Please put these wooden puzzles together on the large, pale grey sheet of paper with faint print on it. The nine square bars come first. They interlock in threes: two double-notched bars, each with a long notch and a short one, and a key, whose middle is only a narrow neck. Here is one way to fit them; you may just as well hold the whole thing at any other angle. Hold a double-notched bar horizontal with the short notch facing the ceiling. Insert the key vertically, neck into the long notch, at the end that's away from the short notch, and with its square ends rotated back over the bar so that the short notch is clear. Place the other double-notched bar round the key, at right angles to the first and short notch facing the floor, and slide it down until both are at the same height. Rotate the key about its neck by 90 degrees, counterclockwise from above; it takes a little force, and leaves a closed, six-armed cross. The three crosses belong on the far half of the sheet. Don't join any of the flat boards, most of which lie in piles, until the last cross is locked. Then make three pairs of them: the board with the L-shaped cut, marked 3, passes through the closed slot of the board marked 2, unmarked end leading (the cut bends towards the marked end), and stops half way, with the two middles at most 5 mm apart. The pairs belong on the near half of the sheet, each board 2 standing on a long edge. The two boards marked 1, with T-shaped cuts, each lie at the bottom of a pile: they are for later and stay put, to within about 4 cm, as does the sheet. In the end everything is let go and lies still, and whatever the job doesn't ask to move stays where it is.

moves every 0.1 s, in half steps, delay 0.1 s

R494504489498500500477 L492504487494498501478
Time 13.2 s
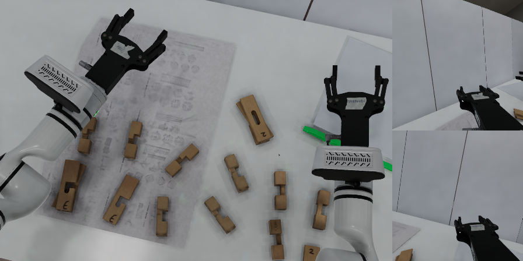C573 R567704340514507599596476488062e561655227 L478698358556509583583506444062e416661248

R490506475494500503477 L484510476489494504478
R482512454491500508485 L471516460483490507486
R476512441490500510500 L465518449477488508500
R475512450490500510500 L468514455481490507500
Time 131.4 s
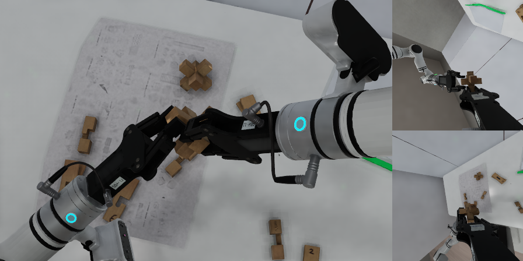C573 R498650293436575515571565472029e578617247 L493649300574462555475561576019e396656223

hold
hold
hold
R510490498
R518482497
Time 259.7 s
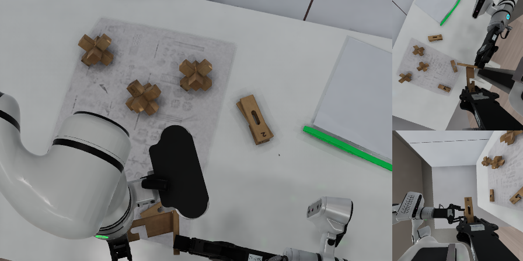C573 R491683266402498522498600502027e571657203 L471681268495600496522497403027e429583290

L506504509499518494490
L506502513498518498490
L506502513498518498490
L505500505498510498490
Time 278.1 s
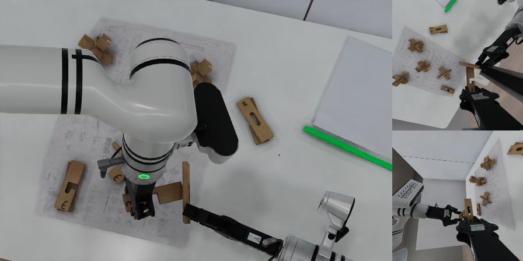C573 R495697279410513541514599501027e565660199 L475693281481597485529490405027e439597292

L497506496502500487490
L497508496505500483490
L497512494506500479490
L497514492506498477490
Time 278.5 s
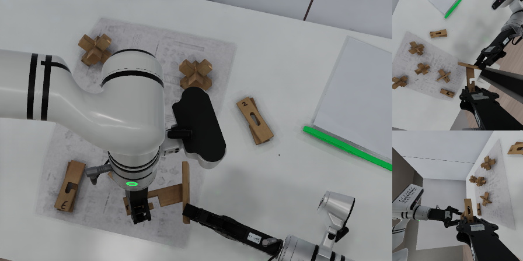C573 R495697279410512541514599501027e565660199 L475694280491599487528490404027e432596292

L497514492506500477490
L497516494506502477490
L500516498504508477490
L500516502504514479490
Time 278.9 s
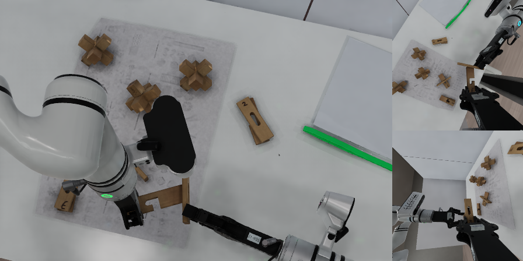C573 R495697279409513541514599501027e565660199 L475698280507599493525491403027e420597292

L501510508504518487490
L502506512501518496490
L504502513502518498490
L506502511502518498490
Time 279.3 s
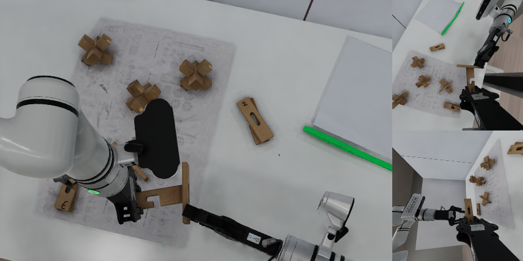C573 R495697279410513541514599501027e565660199 L475699283514599494511492401027e414599291

L503502506500512500490
L505500503500506500490
L507500503500506500490
L513498502
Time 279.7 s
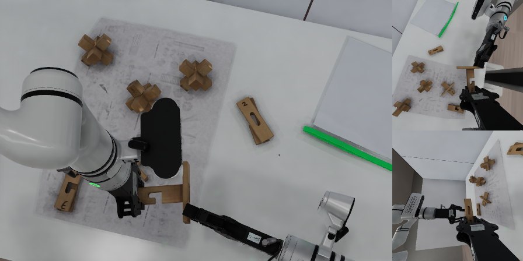C573 R495697279410513541514599501027e565660199 L476700284514599494503493400027e415599291

L514498502
L510498500
L502500502
hold
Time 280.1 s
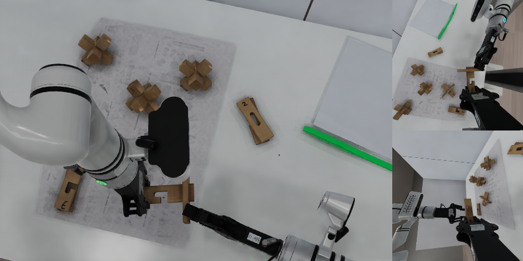C573 R495697279410513541514599501027e565660199 L478699285514599493502493400027e417599291

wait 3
L514498502
L527496503500502500490
L527496503
L521496503
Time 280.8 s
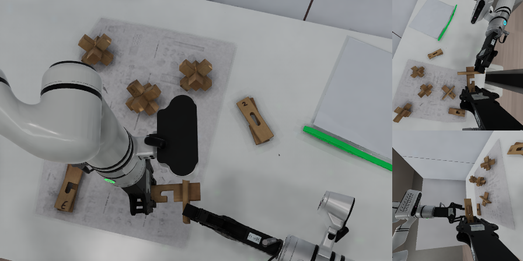C573 R495697279410513541514599501027e565660199 L481699285514599493501493400027e420600292

L520496501
L520498501
L516498499
L516498499
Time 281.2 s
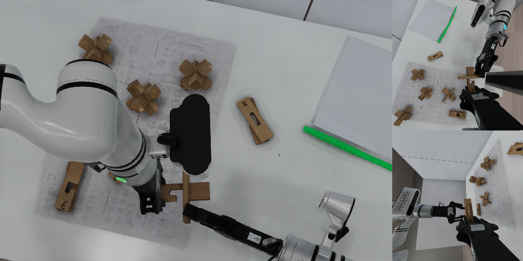C573 R495697279410513541514599501027e565660199 L484698285513599493501493400027e423600292

L516498499
L518496499
L518496499
L516498497
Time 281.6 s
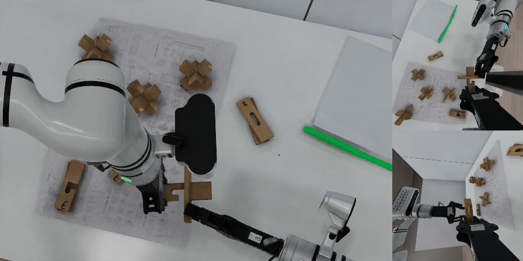C573 R495697279410513541515599500027e565660199 L485698285512599493501493400027e425600292

L512498498
L512498498
L512498498
L512496498
L512496498
L510498498
L510498500
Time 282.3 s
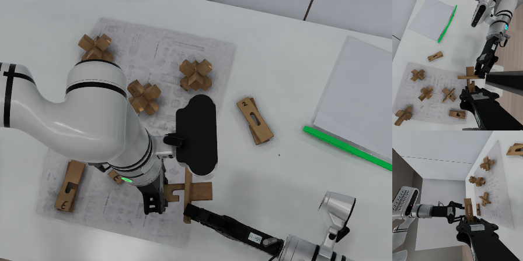C573 R495697279410513541515599500027e565660199 L485698285512599493501493400027e425600292

L510498500
L510498498
L510498498
L510498500
L510498500
L510498500
L510498498
L516496499
L520496501
L520496499
L518496497
L516496497
L516496497
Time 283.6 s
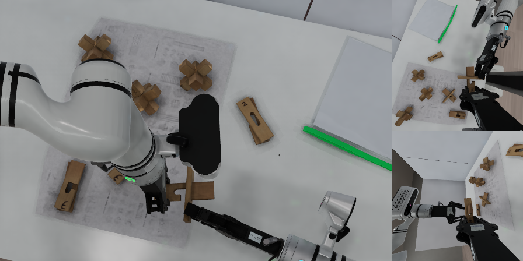C573 R495697279410513541515599500027e565660199 L486698285512599493501493400027e426600292

L516496497
L514498498
L514498498
L514498498
L514498498
L512498498
L512498498
L512496500
L512496500
L512498498
L512498498
L510498498
L510498498
L510498500
L510498500
L510498500
L510498500
L510498500
L510498500
L510498500
L508498501
L506498501
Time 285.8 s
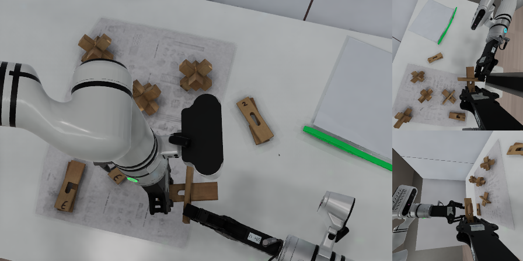C573 R495697279410513541514599501027e565660199 L487698285513599493501493400027e426600293

R505502503
R505502503
R505502503
R505502503
R505502503 L492502501
R503502504 L486502500
R502502502 L484504501
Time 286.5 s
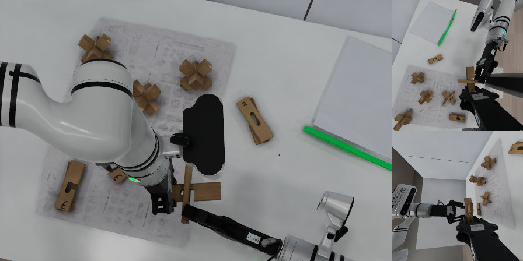C573 R494697279409513540514599501027e565660199 L488698285514599493501493400027e426600292

L488502500
L492502499
L492502499
L494502499
L494502499
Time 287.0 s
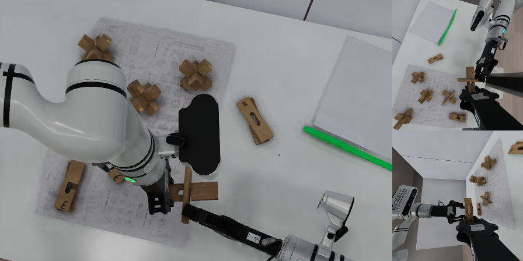C573 R494697279409513541514599501027e565660199 L487698285514599493501493400027e425600292

L496500499
L496500499
hold
R502500500500500498520
R500500500500500500520
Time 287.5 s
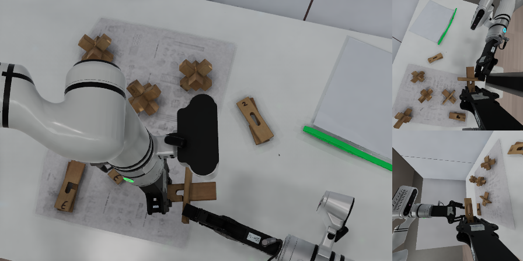C573 R495697279410513541514599501028e565660199 L486698285514599493501493400027e424600292

R500502500500500500518
L506498499
L506498499
L504500499
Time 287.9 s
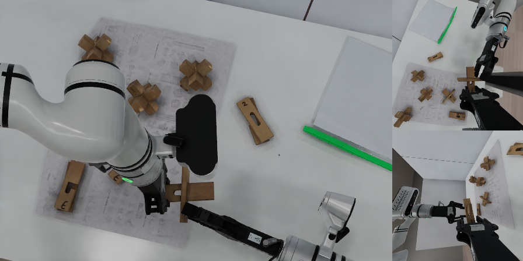C573 R495697279410513541514599500046e565660199 L486698285513599493501493400027e424600292

hold
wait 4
R508498497
R517496493
R538496485 L497510496499490506490
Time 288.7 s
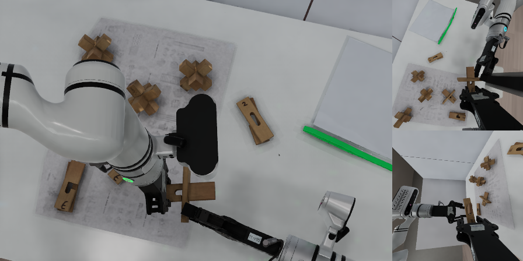C573 R495697279409513540514599501046e566659199 L486698285514599493501493400027e425600292

R553496481 L493520493498480511490
R558506494502498487500 L488530488496476513490
R554514509506494477500 L485534486495470515490
R543512523509492472500 L485538486495468515490
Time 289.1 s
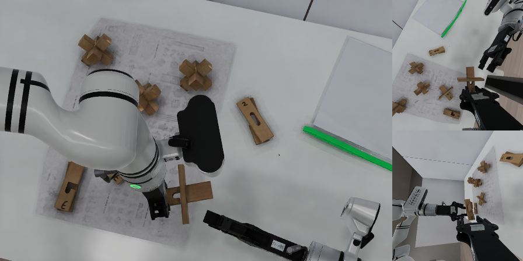C573 R504697276410517539519598502046e571657198 L485702283508599493518491402027e428602293

R535514526507492472500 L485538486496468515490
R529514527508492474500 L485538486497468517490
R527516528510492474500 L485538486495468517490
R525516528508492474500 L485540486495466515490
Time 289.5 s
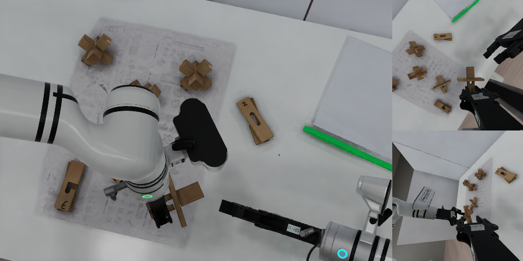C573 R511700282412532535537592509046e577653204 L482710281499600490542492410027e434606292

R523516528507490472500 L483542485495466515490
R521516529507490472500 L483550483495466515490
R519516529508492474500 L485558482495466517490
R519516527508492474500 L487566486496476513490
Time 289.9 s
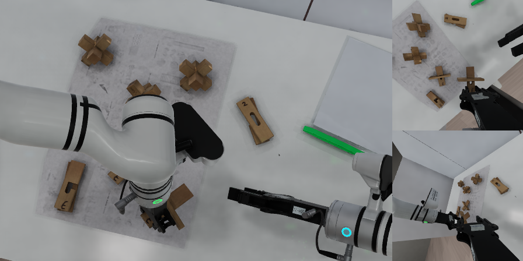C573 R515704288418547532553583516046e580649210 L479719278492599486564495423027e439613291

R517516528508492474500 L492572489497484509490
R509510519505494485500e499494518 L493550493499490504490
R509510519505494485500e497496521 L497534494
R515514526506494479500 L498530500
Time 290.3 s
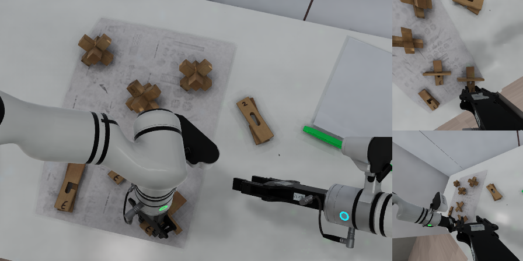C573 R518707292424558530564573523046e582646215 L478730276488598484572497430027e443621288

R516514534510492474500 L498520500
R516516532507490472500 L498506498
R516516532508490474500 L498500500500500500514
R516516532508490474500 L498500500500500500513
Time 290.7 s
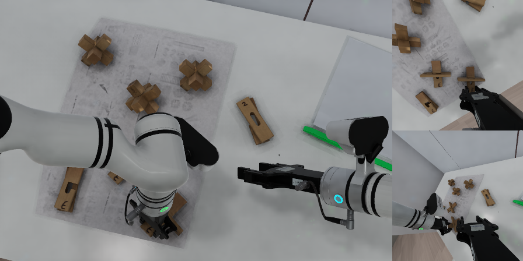C573 R521710298434569530575559530046e582643221 L478733276488598483572497430027e443623287

R517520529507492472500 L498500502500500502511
R518518531508492474500
R515518530508490474500 L500488502e494500501
R518520531508492474500 L500476502e491492506
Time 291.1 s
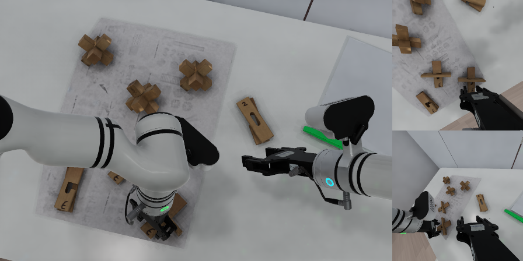C573 R524714305446579530582542538046e581640228 L478733276488598484572497430038e443622288

R513520530508492474500 L484458511500492500500
R513520528506492475500 L465446520502486500500
R507512517504494485500 L471462519502490500500
R507512515502496487500 L460480517502488500500
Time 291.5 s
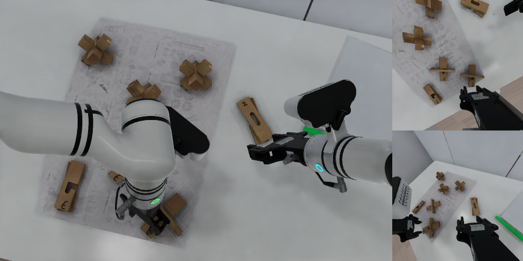C573 R527718311458585532586525544046e579637234 L475725278489598483575497434038e437618290

R513518518503496483500 L444486518502480500500
R509514519505494483500 L433486524504478501500
R509516519505494483500 L433492522504478501508
R510518521505494481500 L430496520504478499508
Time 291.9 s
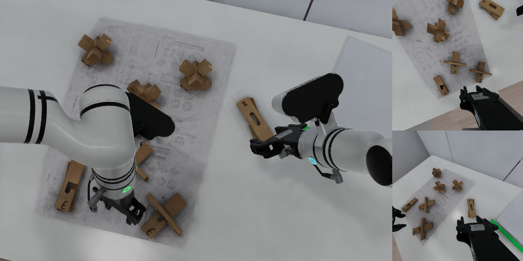C573 R529720315467588533587514548046e576636238 L465722281491598484583498444040e426614291

R509518519503494483500 L430498520504478499505
R507520517502496487500 L430500520504478501500
R509520515502498487500 L432502520504478501500
R506520511502496489500 L436502519504480501500
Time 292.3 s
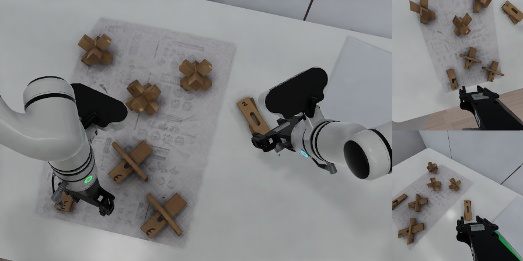C573 R531724319476591535586503551046e572636242 L452722285494599485590499457045e413611290

R503514508501496494500 L456500514502486500500
R505512503 L467504510502488500500
R502510502 L471508509502488500500
R502510500 L471508507500490502500
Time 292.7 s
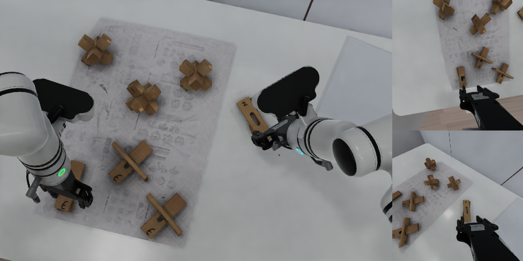C573 R531726321479591535585500552046e570636244 L443723287496599486594499467045e405610287

R502508502 L475506506500492502500
R502506502 L481506507e482506491
R500506500 L483504505502496500500e484508491
L490508504
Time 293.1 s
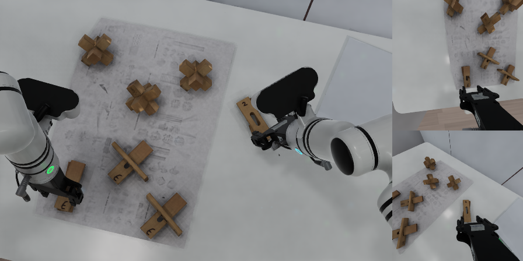C573 R531728321479591535585499553046e569636244 L439724288496599487596500471045e402610286

L496512501
L500516500
L500514498
L500508500
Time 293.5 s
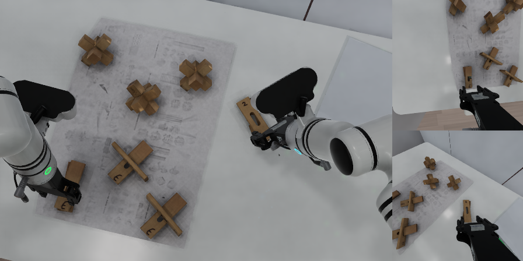C573 R531728321479591535585500552046e568636244 L438726288496599487596500472045e401612285

hold
hold
hold
R498512502500502500500 L498514498
R496522503 L497526496
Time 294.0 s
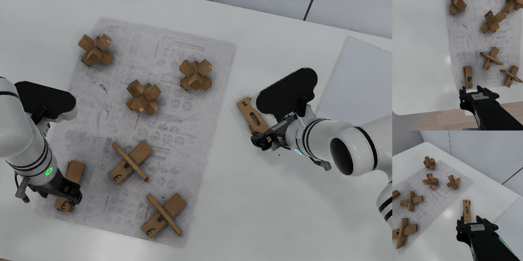C573 R531728321479591535585500552046e568637244 L438727289496599487596500472045e401613285

R496526503 L499526492
R498516502500502500500 L501516496
R498512502 L500512498
R497512505 L500514500
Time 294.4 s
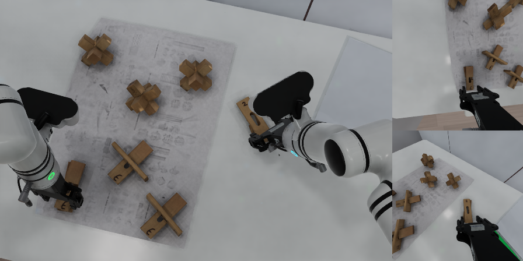C573 R531732321479591535586500551046e565638244 L438731288496599487596500472045e402616285

R496514503 L500516498
R497510505 L500514498
R499508504 L498512498
R499508504 L500510498
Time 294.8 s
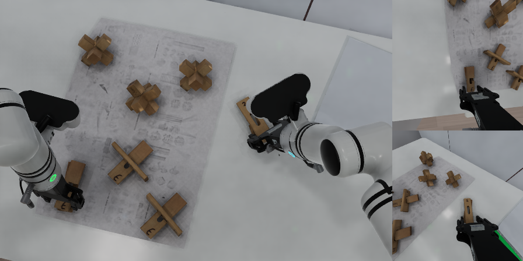C573 R530735322480591535586499551046e563639245 L438734288496599487596500472045e402617284

R496506503 L500508500
R496502503 L500506500
R499500504502500500460 L500504500500500500460
R499498504502500500460 L500502500500500500460
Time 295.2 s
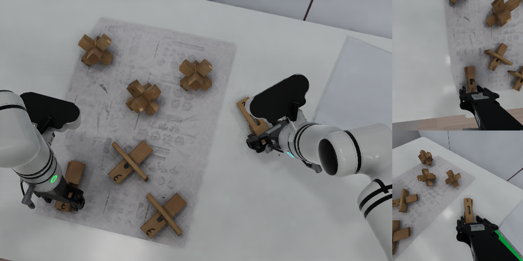C573 R530736322480591535586499551040e562640245 L438735287496599487596500472039e402618284

R498500500500500502465 L500500500500500500467
R498500498500500502473 L500500500500500500474
R502500500500502500473 L500500500500500500474
R500500500500500500473 L500500500500500500474
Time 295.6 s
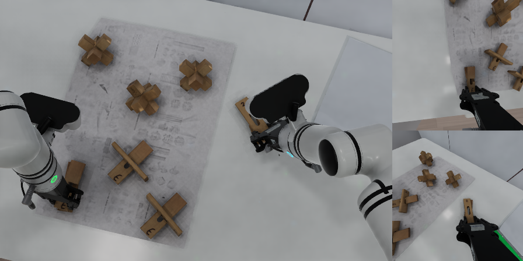C573 R530736322479591536586499551027e562640245 L438735287496599487596500472027e402619284

hold
hold
hold
hold
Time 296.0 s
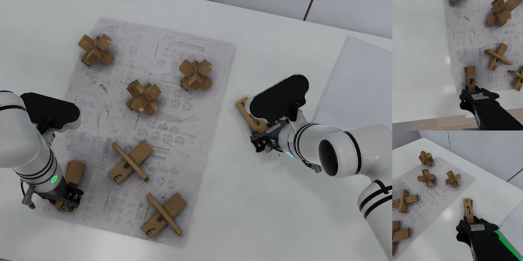C573 R530736322479591536586499551027e563639245 L438735287496599487596500472027e402618284

R500484500 L500484500
R500468500 L500470500
R486444490496502511490 L502444502498512502490
R472432476490502522490 L504428501499522504490
R461432472489504530490 L511426504499530504490
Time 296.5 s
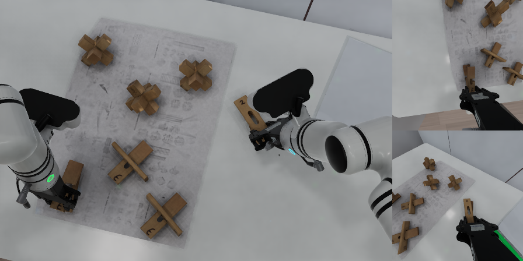C573 R528729320475591533586506550027e567637244 L438728286494599486594501467027e402614285

R458440469487506533490 L511434502499534504490
R457450463486506535490 L513440502499536506490
R457452465486506535490 L512442500497536507490
R459456464486506535490 L514446502497536507490
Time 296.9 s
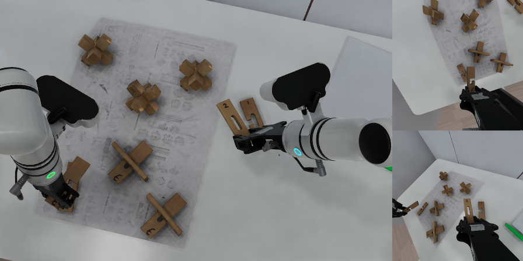C573 R518717313454585526584532545027e572636241 L440715286487598486583503444027e406605288

R457454465486506535490 L513448502499536506490
R457458465486506535490 L512450500499538504490
R455460465486506535490 L512452500497538505490
R455462463486506535490 L510452500497536507490
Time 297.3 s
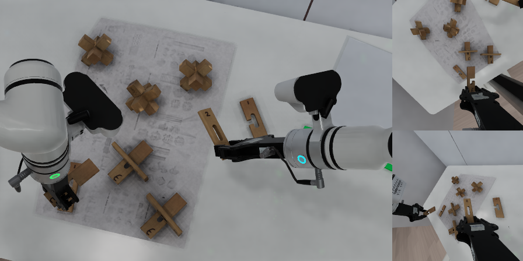C573 R509708306434573519574557537027e574639238 L442705286480597489565504424027e412599290

R455462463486506535490 L514452500499536506490
R455462463484506535490 L516454497499536506490
R453462463484506535490 L516454497497536505490
R455462463486506535490 L516454497497538505490
